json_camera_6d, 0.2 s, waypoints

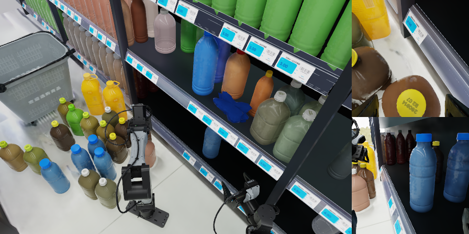R 230 248 993, -38 -73 57, 92 -29 25, 98. L -180 31 1266, -16 -10 98, 97 -17 14, 62. Camera 1197, 0 -66 -75
{"right": {"position": [0.230, 0.248, 0.993], "rotation": [0.013, -0.620, -0.785, 0.923, -0.294, 0.248], "gripper": 0.098}, "left": {"position": [-0.180, 0.031, 1.266], "rotation": [-0.153, -0.980, -0.128, 0.975, -0.171, 0.143], "gripper": 0.062}}

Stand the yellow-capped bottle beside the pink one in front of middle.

{"right": {"position": [0.229, 0.248, 0.993], "rotation": [0.013, -0.620, -0.784, 0.922, -0.296, 0.250], "gripper": 0.098}, "left": {"position": [-0.181, 0.048, 1.293], "rotation": [-0.149, -0.984, -0.096, 0.976, -0.162, 0.146], "gripper": 0.062}}
